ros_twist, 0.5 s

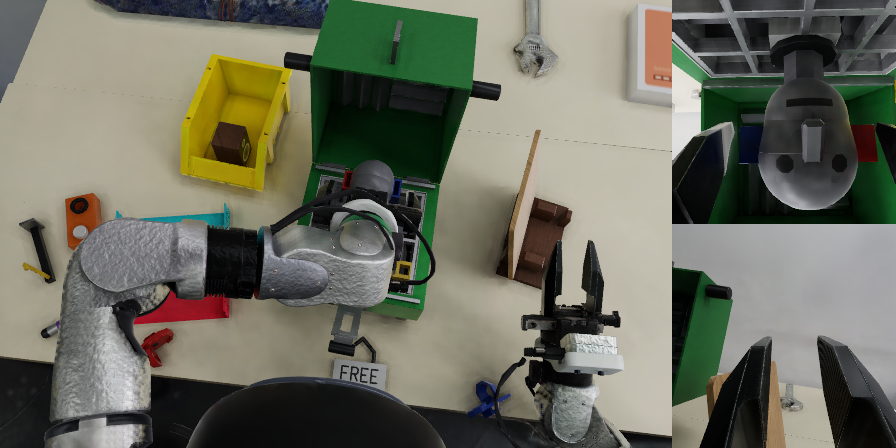R 294 -225 176, 84 9 53, 2 -99 15, 22. L 362 -13 133, 75 -6 -66, 8 100 1, 80. Camera 81 -3 683, 40 4 -92, 11 -99 0

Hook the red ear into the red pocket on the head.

right_twist: {linear: {x: 0.000, y: 0.000, z: 0.000}, angular: {x: 0.00, y: 0.00, z: 0.00}}
right_gripper: {position: 0.022}
left_twist: {linear: {x: -0.071, y: 0.016, z: 0.055}, angular: {x: -0.07, y: 0.14, z: 0.02}}
left_gripper: {position: 0.080}
